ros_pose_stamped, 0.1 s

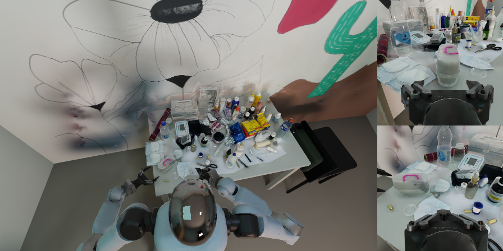R 361 -45 130, 59 50 -63, 65 -76 0, 0. L 367 238 45, 65 -66 -37, -71 -70 0, 92. Camera -101 19 1410, 53 -1 -85, 0 -100 1
right_pose: {position: {x: 0.3605, y: -0.0450, z: 0.1299}, orientation: {x: -0.848, y: -0.313, z: -0.401, w: 0.148}}
right_gripper: {position: 0.0000}
left_pose: {position: {x: 0.3669, y: 0.2375, z: 0.0453}, orientation: {x: 0.763, y: -0.320, z: 0.517, w: 0.218}}
left_gripper: {position: 0.0918}

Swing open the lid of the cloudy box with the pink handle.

right_pose: {position: {x: 0.3677, y: -0.0332, z: 0.1272}, orientation: {x: -0.847, y: -0.335, z: -0.384, w: 0.151}}
left_gripper: {position: 0.0917}
